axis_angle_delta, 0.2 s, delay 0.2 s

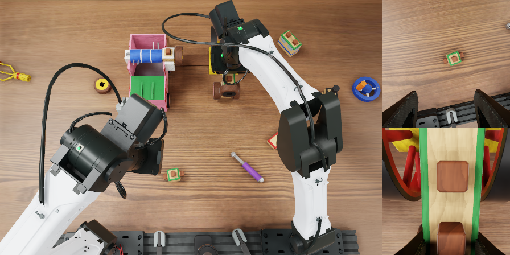R 468 -82 104, 28 0 -96, -2 -100 0, 31. L 186 118 247, 25 -15 -96, -16 -98 11, 50. Camera 20 23 905, 32 0 -95, -2 -100 -1

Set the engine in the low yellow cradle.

right position: -0.4 -0.4 -1.5; rotation: -0.27 0.90 -0.34 1.5; gripper: 0.0
left position: 0.0 0.0 0.0; gripper: 5.0
